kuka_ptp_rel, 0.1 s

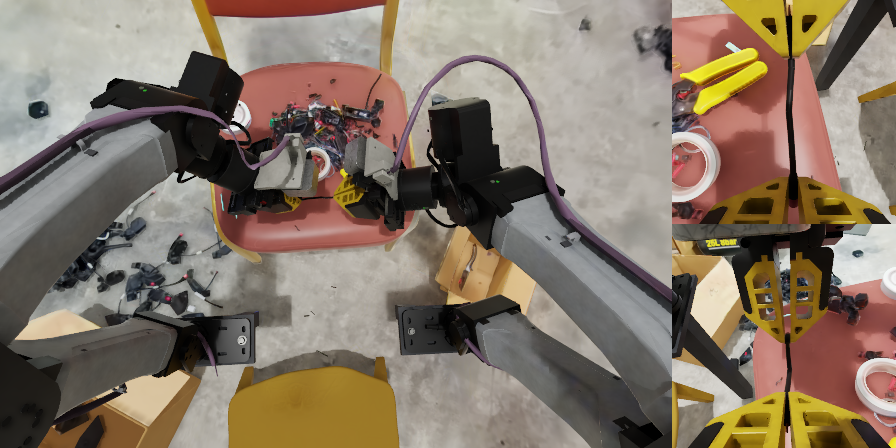R joints 15 71 33 -20 -58 -44, 209 -31 135, 6 89 -45, 98 -14 -14, 1. L joints -19 89 57 -55 41 77, 217 43 112, -17 -63 -76, -98 15 10, 4. Camera 76 -4 607, 19 -3 -98, -5 -100 2

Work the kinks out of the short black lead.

R: PTP_REL {A1 0.05, A2 -0.06, A3 -0.19, A4 0.40, A5 0.13, A6 0.23}
R: GRIP(0.0)
L: PTP_REL {A1 -0.45, A2 0.10, A3 0.38, A4 -0.05, A5 -0.14, A6 -0.74}
L: GRIP(0.0)
